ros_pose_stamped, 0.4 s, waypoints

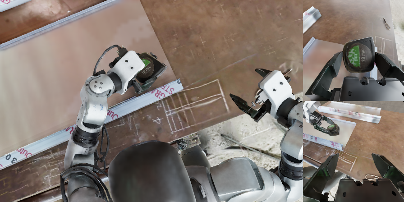R 176 -269 191, 74 35 -57, 41 -91 -4, 82. L 310 -61 114, 23 -79 -57, -96 -29 2, 72. Camera 99 -7 956, 14 -5 -99, -32 -95 0
right_pose: {position: {x: 0.1759, y: -0.2694, z: 0.1905}, orientation: {x: -0.868, y: -0.176, z: -0.451, w: 0.113}}
right_gripper: {position: 0.0818}
left_pose: {position: {x: 0.3102, y: -0.0610, z: 0.1137}, orientation: {x: 0.714, y: -0.525, z: 0.368, w: 0.282}}
left_gripper: {position: 0.0724}

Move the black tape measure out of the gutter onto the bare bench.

right_pose: {position: {x: 0.1759, y: -0.2695, z: 0.1906}, orientation: {x: -0.868, y: -0.176, z: -0.451, w: 0.113}}
left_pose: {position: {x: 0.1816, y: -0.0735, z: 0.1046}, orientation: {x: 0.681, y: -0.607, z: 0.301, w: 0.278}}
left_gripper: {position: 0.0313}
